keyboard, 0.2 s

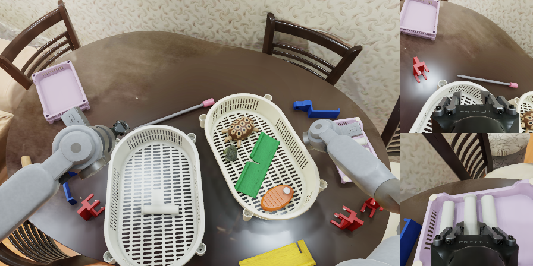R 550 1003 577, 61 73 31, 17 26 -95, 26. L -232 778 495, 4 76 65, 84 -38 39, 39. Camera 1026, 0 85 53, 100 0 0

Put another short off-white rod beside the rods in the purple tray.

R> x26
